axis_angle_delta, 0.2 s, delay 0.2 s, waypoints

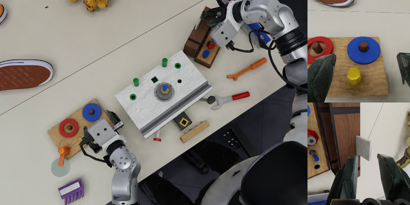R 401 -238 126, 56 29 -77, 70 33 63, 24. L 361 177 58, 91 1 -42, 1 -100 0, 72. Camera 164 128 771, 20 -15 -97, -59 -81 1

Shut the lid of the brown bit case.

right position: 1.1 0.3 -2.4; rotation: -0.02 -0.94 -0.35 2.3; gripper: 2.4
left position: -0.1 0.0 0.0; rotation: -0.73 -0.07 -0.68 0.2; gripper: 7.2
